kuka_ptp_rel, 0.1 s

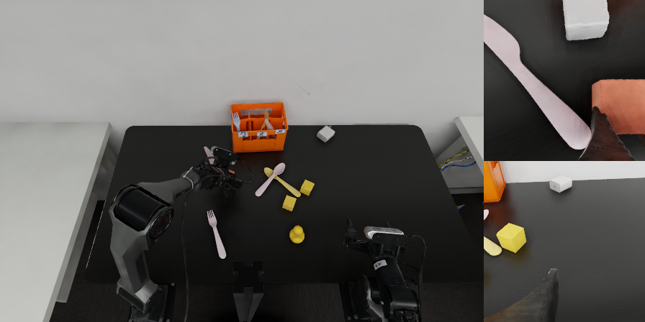R joints -3 1 1 -3 25 4, 170 -311 117, 91 -8 -41, -9 -100 0, 100. L joints -30 106 -58 11 16 -17, 375 99 26, 43 -19 -88, -43 -90 -1, 29. Camera -97 46 880, 54 0 -84, -1 -100 0

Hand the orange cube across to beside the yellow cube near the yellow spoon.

R: PTP_REL {A1 0.97, A2 2.83, A3 -2.15, A4 0.76, A5 0.98, A6 3.07}
L: PTP_REL {A1 0.06, A2 0.09, A3 -0.08, A4 0.21, A5 -0.10, A6 0.03}
L: GRIP(0.0)
